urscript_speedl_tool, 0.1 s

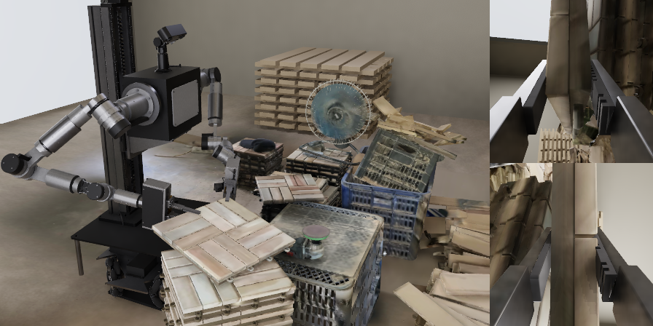R -151 678 1376, 95 13 -28, 10 -99 -11, 23. L -58 677 1472, -7 10 -99, -10 99 11, 23. Camera 918, 0 34 94, 100 0 0

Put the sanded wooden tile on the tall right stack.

speedl(in_tool([-0.009, -0.007, 0.000, 0.00, 0.00, 0.00]), a=5) # right
rq_move(255) # right
speedl(in_tool([0.005, 0.000, 0.009, 0.00, 0.00, 0.00]), a=5) # left
rq_move(255) # left
